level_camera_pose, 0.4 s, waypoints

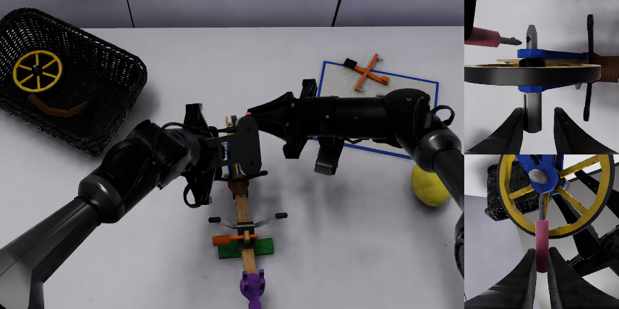R 35 750 389, -92 36 17, -27 -27 -92, 8. L -32 804 359, 20 87 45, 10 44 -89, 23. Camera 931, 0 92 40, 100 0 0
R509688347408536517473473408008 L492701340520587545510544411023

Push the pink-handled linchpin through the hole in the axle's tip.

R509688347409537516473474407000 L492701342521586546511545411000
